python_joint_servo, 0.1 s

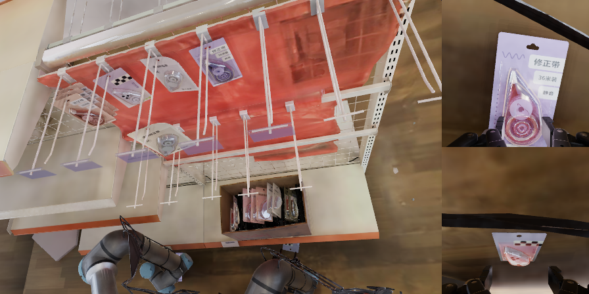R joints 150 43 62 -216 -143 65, 249 -29 -64, 80 -22 -56, 26 97 0, 71. L joints 131 24 85 -208 -96 34, 233 643 -72, 19 3 -98, -12 99 1, 49. Camera 109 -233 1593, 42 29 -86, -2 -94 -33
right.servo_j([2.612, 0.748, 1.079, -3.762, -2.502, 1.126])
right.gripper.move(0.071)
left.servo_j([2.282, 0.425, 1.476, -3.635, -1.669, 0.587])
left.gripper.move(0.049)

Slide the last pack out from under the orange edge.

right.gripper.move(0.072)
left.servo_j([2.322, 0.365, 1.591, -3.686, -1.676, 0.627])
left.gripper.move(0.009)
